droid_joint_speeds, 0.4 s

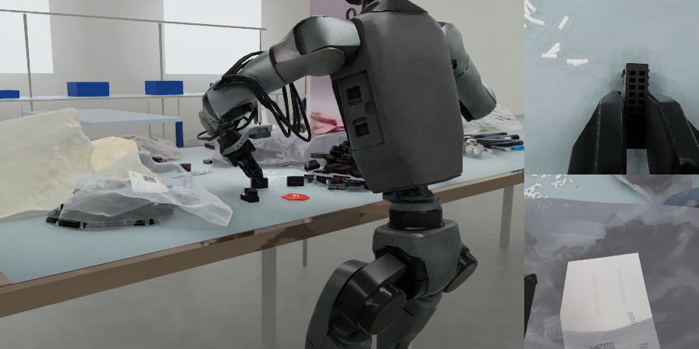R joints -9 -47 -48 -39 7 81 76, 243 -272 184, 73 33 -60, 40 -92 -2, 82. L joints -69 38 -60 34 -16 6 -71, 301 44 21, -16 -57 -81, -97 23 3, 10. Camera -640 752 242, 78 -60 -18, -61 -79 0

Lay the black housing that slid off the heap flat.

[0.00, 0.00, 0.00, 0.00, 0.00, 0.00, 0.00, 0.00, 0.01, 0.12, 0.03, -0.35, -0.10, 0.39, -0.02, 0.94]
